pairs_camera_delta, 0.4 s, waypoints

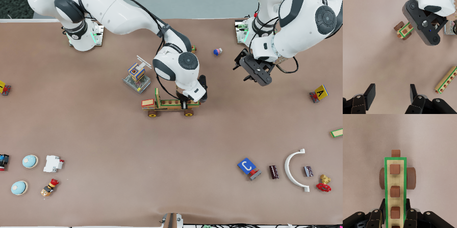R 58 -55 1025, 0 36 93, 4 93 -36, 32. L 285 -169 839, -29 19 94, -71 -70 -8, 59. Camera 1038, -2 -35 -94

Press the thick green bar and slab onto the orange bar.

R: position x=-3 y=+0 z=+0 rotation rx=+0.2 ry=-0.2 rz=+0.2 grip=-32 | L: position x=+0 y=-1 z=+0 rotation rx=+0.4 ry=-0.1 rz=+0.0 grip=-1
